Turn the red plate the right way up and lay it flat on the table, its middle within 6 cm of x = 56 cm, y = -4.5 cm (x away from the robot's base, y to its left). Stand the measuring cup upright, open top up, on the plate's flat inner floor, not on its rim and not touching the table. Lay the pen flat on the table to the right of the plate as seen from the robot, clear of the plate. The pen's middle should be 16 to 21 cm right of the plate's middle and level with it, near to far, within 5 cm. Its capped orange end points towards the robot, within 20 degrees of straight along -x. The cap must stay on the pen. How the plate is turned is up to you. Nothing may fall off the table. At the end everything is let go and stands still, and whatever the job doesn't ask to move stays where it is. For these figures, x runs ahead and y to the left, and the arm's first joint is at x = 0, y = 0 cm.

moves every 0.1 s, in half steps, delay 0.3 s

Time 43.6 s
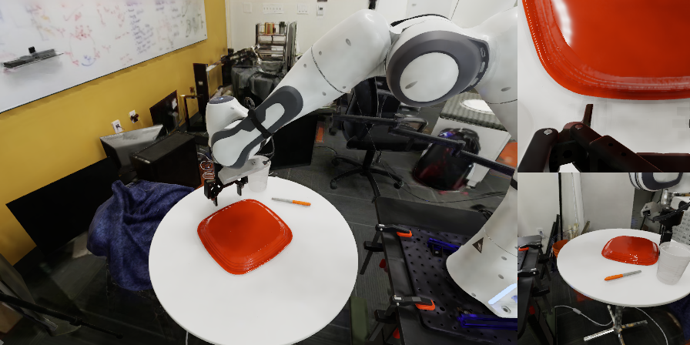C536 R477646408500600500418499442087e570520361

R539496430501518497500
R553492409501522497500
R555492420500520496500
R567492412500520496500
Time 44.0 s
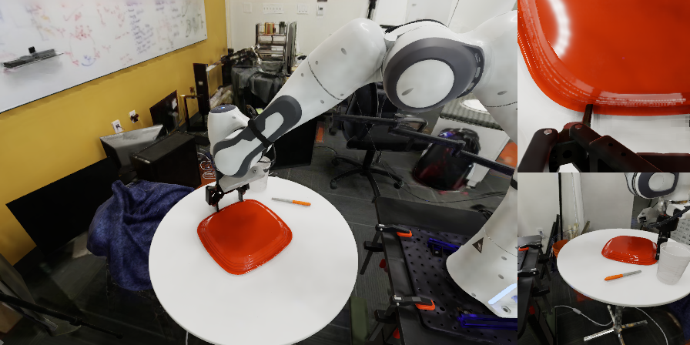C536 R478650406499600500417499445087e569521360

R576492411500522496500
R577492416500522496500
R583492407500524493500
R585492403500524493500
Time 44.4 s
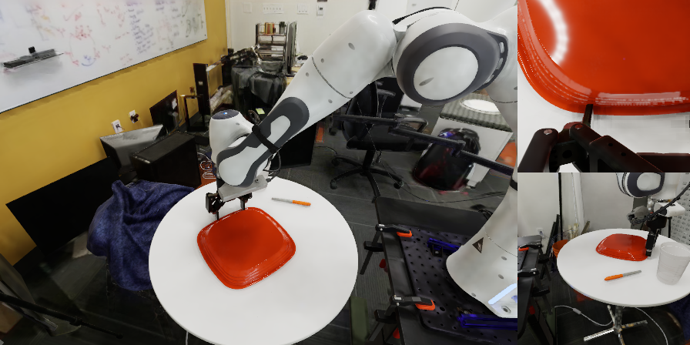C536 R480650396498600500413498451087e570516356

R579492409501522494500
R582492405500522496500
R583492404500524496500
R582492412500524496500
